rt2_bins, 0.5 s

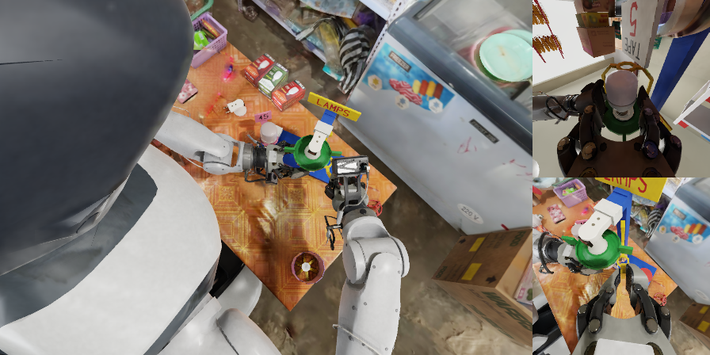R 405 -156 252, 54 68 -50, 78 -62 0, 9. L 397 -73 178, 64 -77 0, 77 64 0, 52. Camera 128 -177 925, 20 19 -96, 71 -71 1

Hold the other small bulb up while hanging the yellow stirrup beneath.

0 128 128 128 128 128 128 255 128 128 138 128 128 128 230
